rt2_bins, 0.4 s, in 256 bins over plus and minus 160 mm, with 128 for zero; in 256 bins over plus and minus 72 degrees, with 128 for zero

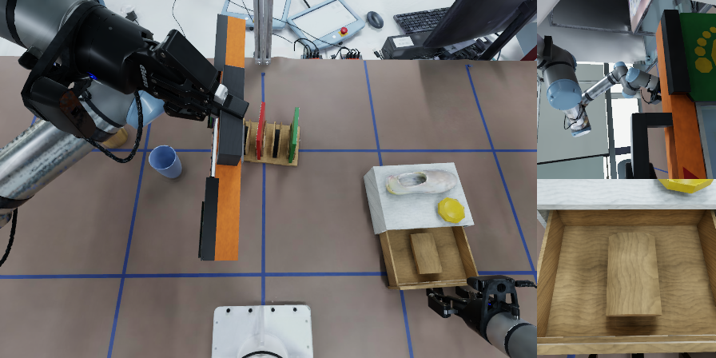R 153 -477 64, 37 2 -93, 4 -100 0, 76. L 380 29 549, -33 -90 -30, 10 28 -95, 15. Camera 191 -3 820, 35 -2 -94, -2 -100 2

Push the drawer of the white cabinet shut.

0 146 129 128 128 128 128 31 128 128 128 128 128 128 255
